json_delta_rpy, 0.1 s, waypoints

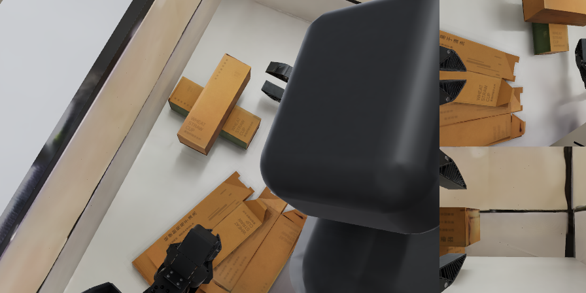R 212 -263 97, 100 -5 0, 0 0 -100, 87. L 163 103 95, -11 -58 -81, -98 18 0, 13. Camera 133 120 901, 11 -24 -97, -90 -44 0

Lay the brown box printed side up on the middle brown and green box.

{"right": {"position": {"x": -4.4, "y": -4.0, "z": 0.2}, "rotation": {"roll": 0.0, "pitch": 0.1, "yaw": 0.5}, "grip": 0.82}, "left": {"position": {"x": -0.8, "y": 0.3, "z": -0.1}, "rotation": {"roll": -0.3, "pitch": -0.1, "yaw": -0.5}, "grip": 0.11}}
